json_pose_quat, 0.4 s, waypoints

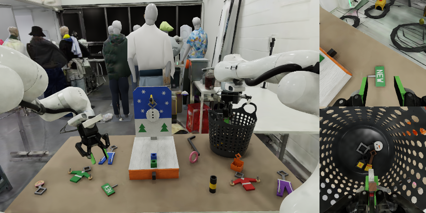R 663 -360 171, -9 0 -100, -86 51 8, 10. L 381 249 137, -54 -47 -70, -66 75 1, 48. Camera -309 -14 611, 94 1 -34, 1 -100 -2
{"right": {"position": [0.663, -0.360, 0.171], "rotation": [0.042, 0.496, -0.867, -0.022], "gripper": 0.010}, "left": {"position": [0.381, 0.249, 0.137], "rotation": [0.366, 0.324, -0.862, 0.133], "gripper": 0.048}}

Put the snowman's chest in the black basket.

{"right": {"position": [0.668, -0.359, 0.099], "rotation": [0.082, 0.494, -0.865, -0.041], "gripper": 0.000}, "left": {"rotation": [0.367, 0.325, -0.862, 0.131], "gripper": 0.047}}
